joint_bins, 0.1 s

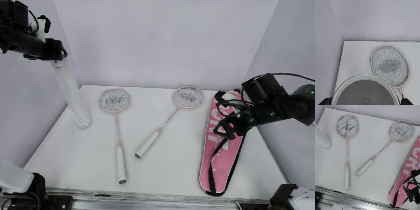R joints 39 63 65 -59 -1 -1, 214 -225 247, 43 36 -83, -64 76 0, 85. L joints 0 83 102 -53 1 -1, 404 408 403, 83 1 -56, 1 -100 0, 68. Camera -174 7 670, 75 1 -66, 3 -100 2

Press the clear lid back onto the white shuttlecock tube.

128 128 128 128 128 128 235 128 128 127 128 128 128 241
